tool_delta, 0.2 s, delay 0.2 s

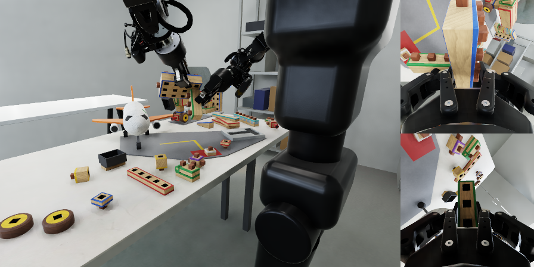R -9 118 724, -61 47 -64, 25 -66 -71, 32. L -41 44 730, 27 61 75, -10 -75 65, 44. Camera 296, 0 29 96, 100 0 0

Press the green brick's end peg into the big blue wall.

R501500501500500501468 L499498500500500500519
